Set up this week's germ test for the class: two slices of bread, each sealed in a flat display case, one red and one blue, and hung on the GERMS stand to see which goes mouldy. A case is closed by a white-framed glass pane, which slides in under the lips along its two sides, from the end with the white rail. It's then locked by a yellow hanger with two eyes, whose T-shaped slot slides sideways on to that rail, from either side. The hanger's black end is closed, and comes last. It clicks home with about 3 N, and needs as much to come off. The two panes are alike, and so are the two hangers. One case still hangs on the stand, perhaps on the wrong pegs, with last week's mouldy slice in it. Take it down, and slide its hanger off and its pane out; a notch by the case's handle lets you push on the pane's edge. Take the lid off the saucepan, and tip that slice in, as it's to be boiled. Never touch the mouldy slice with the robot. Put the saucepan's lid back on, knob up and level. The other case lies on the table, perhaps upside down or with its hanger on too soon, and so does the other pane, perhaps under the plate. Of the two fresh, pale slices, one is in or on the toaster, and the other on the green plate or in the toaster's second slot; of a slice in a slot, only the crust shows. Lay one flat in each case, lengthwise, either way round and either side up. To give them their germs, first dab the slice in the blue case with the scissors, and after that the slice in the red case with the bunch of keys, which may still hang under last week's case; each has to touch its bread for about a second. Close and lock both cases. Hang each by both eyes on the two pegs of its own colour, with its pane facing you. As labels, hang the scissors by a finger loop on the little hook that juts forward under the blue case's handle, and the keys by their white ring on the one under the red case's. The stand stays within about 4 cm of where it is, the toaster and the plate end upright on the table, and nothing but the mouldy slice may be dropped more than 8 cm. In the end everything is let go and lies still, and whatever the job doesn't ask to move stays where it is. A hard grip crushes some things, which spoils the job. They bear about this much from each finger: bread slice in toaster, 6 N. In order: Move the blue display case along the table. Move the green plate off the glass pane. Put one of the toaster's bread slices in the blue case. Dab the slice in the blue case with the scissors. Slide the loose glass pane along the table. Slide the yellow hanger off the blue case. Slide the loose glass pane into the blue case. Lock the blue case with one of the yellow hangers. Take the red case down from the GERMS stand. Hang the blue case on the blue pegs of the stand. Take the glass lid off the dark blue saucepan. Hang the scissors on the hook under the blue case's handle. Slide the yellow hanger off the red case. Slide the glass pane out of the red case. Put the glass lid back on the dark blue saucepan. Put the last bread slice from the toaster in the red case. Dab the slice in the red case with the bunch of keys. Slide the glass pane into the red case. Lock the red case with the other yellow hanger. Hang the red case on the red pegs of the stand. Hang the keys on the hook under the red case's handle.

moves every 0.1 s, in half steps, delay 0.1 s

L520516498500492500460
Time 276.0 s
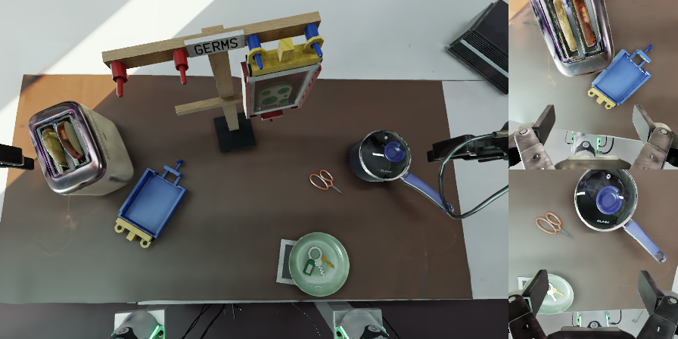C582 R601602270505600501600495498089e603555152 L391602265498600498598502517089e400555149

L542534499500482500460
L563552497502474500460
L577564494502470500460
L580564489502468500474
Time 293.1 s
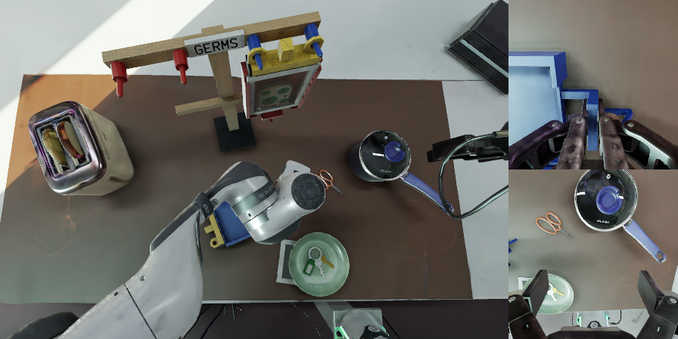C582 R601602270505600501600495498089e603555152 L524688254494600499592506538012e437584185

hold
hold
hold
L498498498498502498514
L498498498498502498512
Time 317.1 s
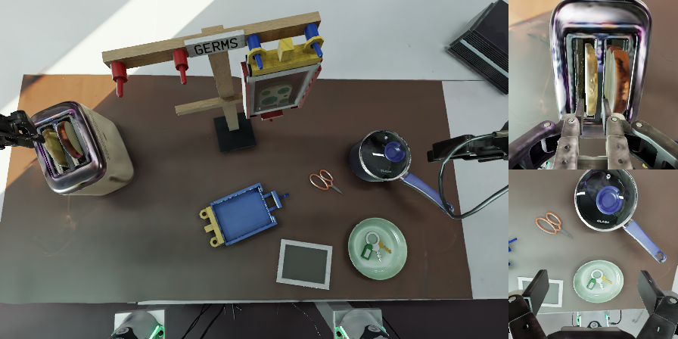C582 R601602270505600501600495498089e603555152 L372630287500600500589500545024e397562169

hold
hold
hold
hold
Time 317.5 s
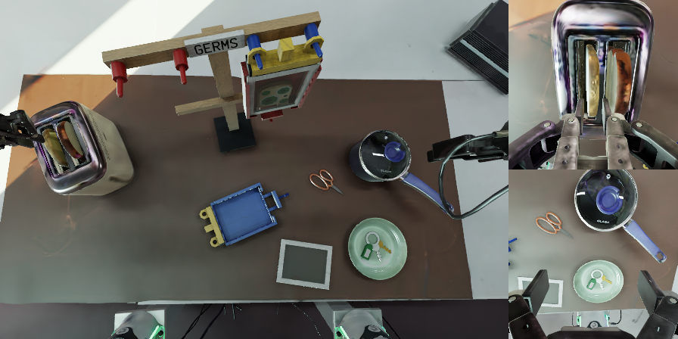C582 R601602270505600501600495498089e603555152 L371630287500600500589500546024e397562169

hold
L500518498500498500508
L496534498500498500508
L496536498500498500507
L498542500
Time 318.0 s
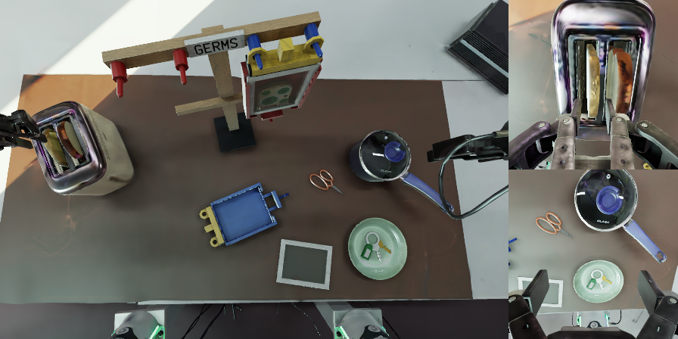C582 R601602270505600501600495498089e603555152 L371632287500600499589501546032e397562170

L498542500
L500532500
L500530498
L502528498
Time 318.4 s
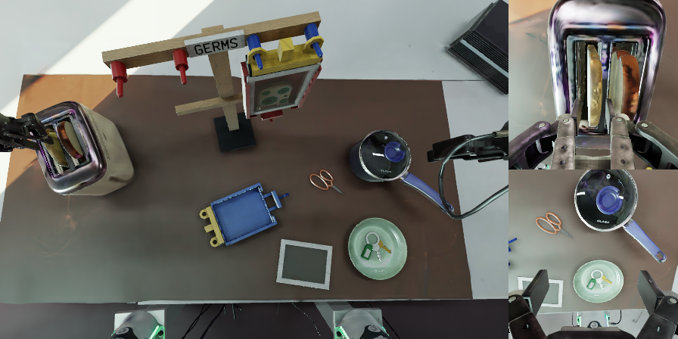C582 R601602270505600501600495498089e603555152 L371636287500600498589501546032e397563171

L502528496
L502528496
L502528496
L502528498
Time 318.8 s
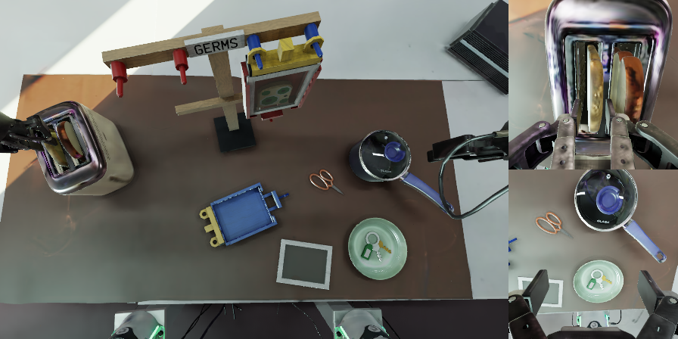C582 R601602270505600501600495498089e603555152 L371639287500600498589501546032e397563171

L502526498
L502520498
L502514498
L504510498
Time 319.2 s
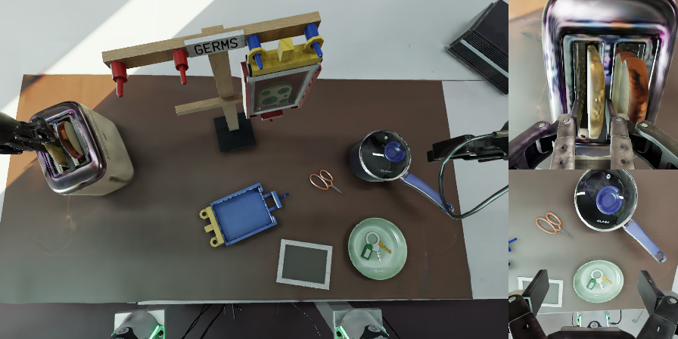C582 R601602270505600501600495498089e603555152 L371642287500600498589501546032e397563171

L504508498
L504506496
L505502494
L505498492
